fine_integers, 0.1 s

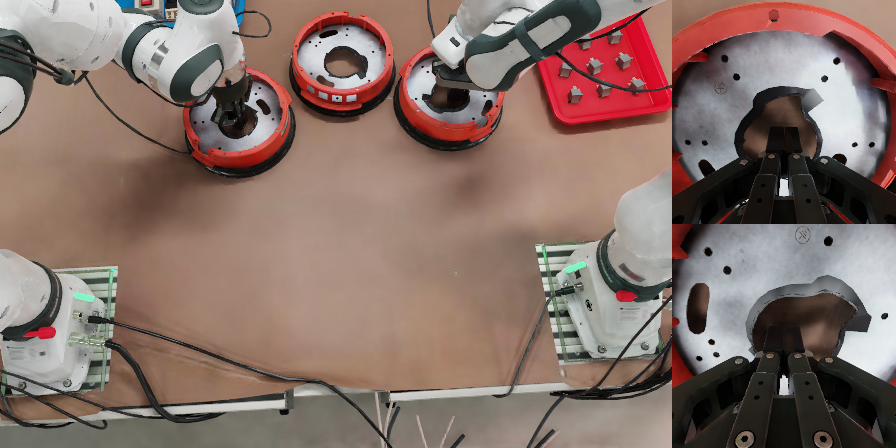R 418 -290 28, -1 0 -100, 18 98 0, 0. L 383 176 26, 0 1 -100, 86 -51 0, 0. Camera -249 8 1085, 34 -2 -94, -7 -100 0
41791,-28983,2778,-2897,-31228,-35,0,38293,17627,2642,-27245,-15518,-55,27

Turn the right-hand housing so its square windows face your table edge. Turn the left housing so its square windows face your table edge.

42027,-28861,2768,-2903,-31232,-34,0,38294,17622,2635,-27242,-15520,-71,0
